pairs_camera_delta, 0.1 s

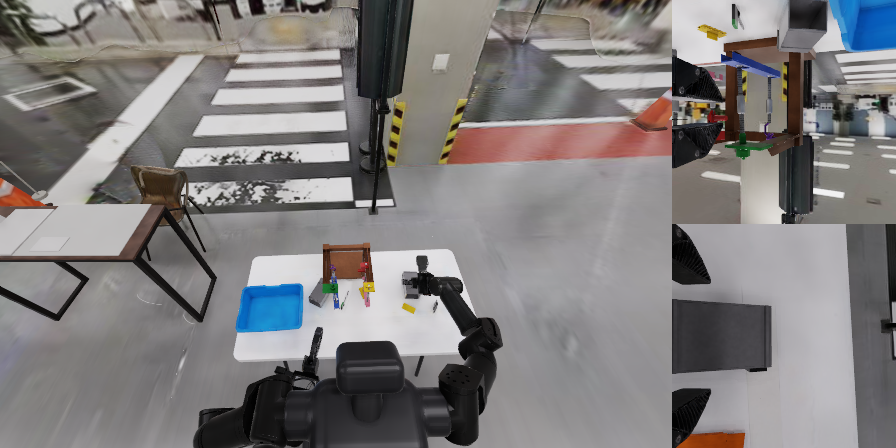R 403 301 1424, 4 17 98, 100 1 -4, 89. L -70 454 1154, 22 -74 63, -4 -65 -76, 18. Camera 1376, -3 -65 -76

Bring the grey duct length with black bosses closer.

R: position x=+0 y=+4 z=+9 rotation rx=+0.1 ry=+0.0 rz=+0.0 grip=+1 | L: position x=+0 y=+0 z=+0 grip=+1
